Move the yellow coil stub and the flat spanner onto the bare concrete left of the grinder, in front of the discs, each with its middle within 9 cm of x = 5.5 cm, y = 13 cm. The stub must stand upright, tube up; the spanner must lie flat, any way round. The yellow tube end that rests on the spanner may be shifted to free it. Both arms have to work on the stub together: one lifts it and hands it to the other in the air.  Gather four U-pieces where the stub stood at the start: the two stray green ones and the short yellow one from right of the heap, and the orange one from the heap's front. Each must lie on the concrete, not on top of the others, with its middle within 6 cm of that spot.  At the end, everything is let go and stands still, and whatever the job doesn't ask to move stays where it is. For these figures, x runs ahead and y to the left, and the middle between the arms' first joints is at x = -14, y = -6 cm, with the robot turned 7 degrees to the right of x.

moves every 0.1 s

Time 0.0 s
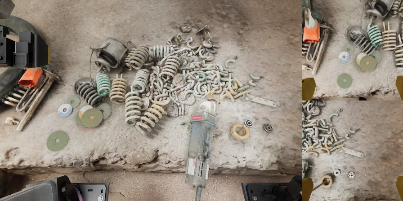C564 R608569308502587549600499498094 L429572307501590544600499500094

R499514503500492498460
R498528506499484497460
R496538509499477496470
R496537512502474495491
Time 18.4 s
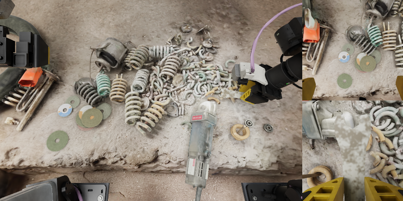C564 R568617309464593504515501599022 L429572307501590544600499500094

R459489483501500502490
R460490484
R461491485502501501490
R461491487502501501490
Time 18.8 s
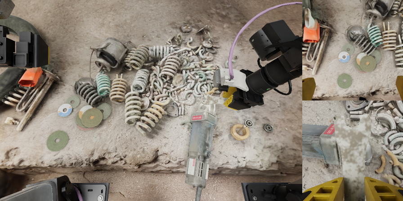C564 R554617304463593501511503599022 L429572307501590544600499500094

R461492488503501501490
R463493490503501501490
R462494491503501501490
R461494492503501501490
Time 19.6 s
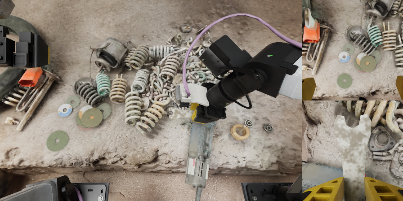C564 R529619294464593497503505600022 L429572307501590544600499500094

R456490496505501503490
R455490496504501503490
R456490496504501503490
R455489496504500504490
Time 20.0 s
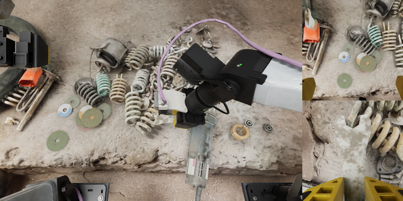C564 R515620290464593496500504600022 L429572307501590544600499500094

R455489495504500504490
R455489495504500504490
R454489495504500504490
R453489495504500504490
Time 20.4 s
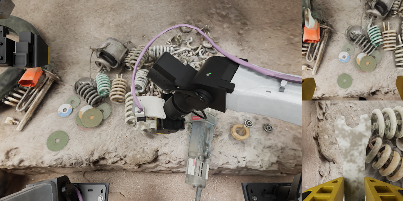C564 R502620286463593495497504600022 L429572307501590544600499500094

R455489495504500504490
R454490494504499504490
R455491492503499503490
R456491492503499503490
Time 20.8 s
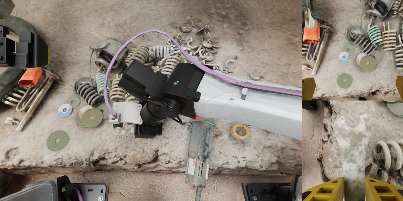C564 R487621283462592495493503600022 L429572307501590544600499500094

R458497492503500502490
R460502491503500500490
R463505492
R467513494502501498490
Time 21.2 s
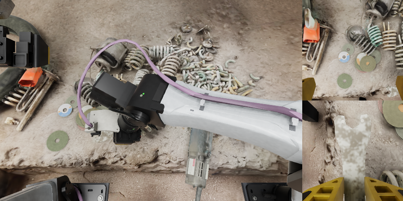C564 R476624280462592494491502600022 L429572307501590544600499500094

R471518495502501498490
R473520497503502497490
R477523498503502497490
R481521498503502498490
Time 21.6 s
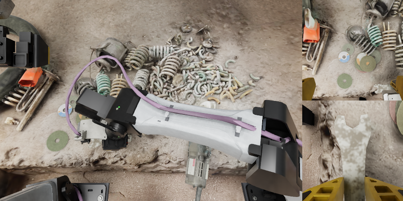C564 R467636278467594494490503599022 L429572307501590544600499500094

R485517498503502499490
R487509501503502501490
R487505503503501503490
R488501503504501504490
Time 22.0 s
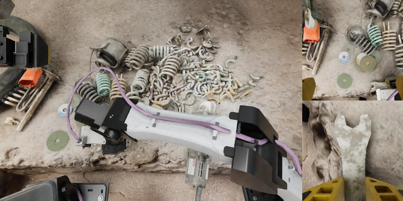C564 R466644277471596494491504600022 L429572307501590544600499500094

R488500504504501504490
R490501503504501504490
R492503502503501503490
R494505501503501502490
